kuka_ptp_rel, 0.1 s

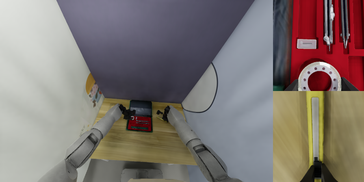R joints -20 -14 20 54 56 -34 66, 587 -249 22, 1 -1 -100, 88 -48 1, 8. L joints 30 22 -46 -50 -16 -3 62, 594 120 55, -5 -53 -85, -100 8 0, 44. Torso joints -108. Base. Camera 157 61 944, 69 1 -73, 1 -100 0

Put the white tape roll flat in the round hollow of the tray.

R: PTP_REL {A1 0.00, A2 0.06, A3 0.00, A4 0.00, A5 -0.03, A6 0.04, A7 -0.02}
R: GRIP(26.7)
L: PTP_REL {A1 0.14, A2 -0.17, A3 -0.07, A4 0.49, A5 -0.07, A6 -0.36, A7 -0.25}
L: GRIP(38.1)
